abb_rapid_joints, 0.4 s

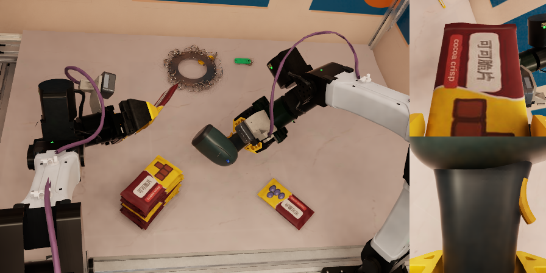R joints 28 101 77 -48 -32 -100, 303 -49 131, -2 59 -81, 74 55 38, 39. L joints 4 67 33 8 66 -38, 291 174 217, 43 -89 -18, -35 -35 87, 65. Camera -239 205 887, 58 -18 -80, -10 -98 14
T_ROB_R: MoveAbsJ [28.0,100.9,77.1,-47.8,-31.6,-99.9], vmax, fine, tool0;
T_ROB_R: g_MoveTo 38.6;
T_ROB_L: MoveAbsJ [4.2,67.1,33.2,7.9,66.1,-38.1], vmax, fine, tool0;
T_ROB_L: g_MoveTo 65.4;

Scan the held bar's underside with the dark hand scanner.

T_ROB_R: MoveAbsJ [27.7,110.8,81.7,-47.1,-28.2,-94.1], vmax, fine, tool0;
T_ROB_R: g_MoveTo 0.0;
T_ROB_L: g_MoveTo 23.9;
